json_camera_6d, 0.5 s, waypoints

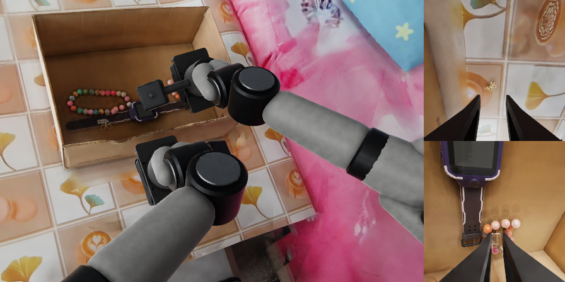R -56 -102 703, -39 4 92, -34 -94 -10, 13. L -95 77 608, -31 37 87, 37 90 -25, 29. Camera 629, 32 -36 -88
{"right": {"position": [-0.056, -0.102, 0.703], "rotation": [-0.859, 0.352, -0.373, -0.338, -0.935, -0.104], "gripper": 0.013}, "left": {"position": [-0.095, 0.077, 0.608], "rotation": [0.875, -0.245, 0.417, 0.369, 0.895, -0.250], "gripper": 0.029}}

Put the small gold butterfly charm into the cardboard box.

{"right": {"position": [-0.059, -0.104, 0.699], "rotation": [-0.855, 0.353, -0.379, -0.336, -0.935, -0.112], "gripper": 0.026}, "left": {"position": [-0.101, 0.082, 0.621], "rotation": [0.876, -0.243, 0.416, 0.364, 0.900, -0.242], "gripper": 0.029}}
